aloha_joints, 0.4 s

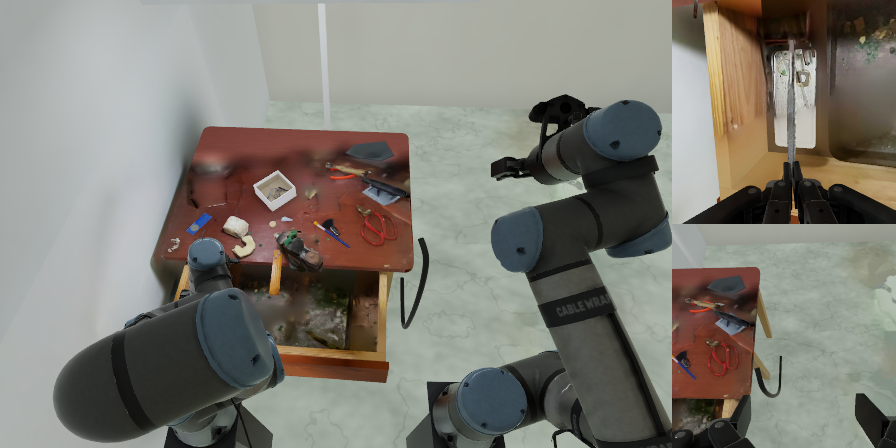R joints -73 -53 -112 -77 82 17, 374 -368 439, 50 0 -87, -2 -100 -2, 88. L joints -64 -76 -159 -29 105 29, 251 357 21, -2 28 -96, -5 -96 -27, 5. Camera -171 -31 1068, 56 3 -83, 3 -100 -2
[-1.117, -1.330, -2.780, -0.499, 1.833, 0.510, 0.05, -1.269, -0.924, -1.946, -1.341, 1.426, 0.291, 1.00]

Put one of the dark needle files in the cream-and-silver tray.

[-1.099, -1.475, -2.781, -0.347, 1.831, 0.528, 0.00, -1.269, -0.924, -1.946, -1.341, 1.426, 0.291, 1.00]
